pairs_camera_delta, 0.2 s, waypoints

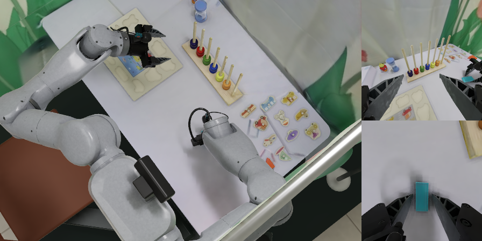R 97 57 1803, -7 6 100, 94 -33 9, 40. L -53 -236 1681, 80 -3 59, 22 95 -24, 78. Camera 1780, 0 -26 -97

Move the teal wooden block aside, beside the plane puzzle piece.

R: position x=-1 y=+2 z=+3 rotation rx=-0.1 ry=-0.1 rz=+0.0 grip=-25
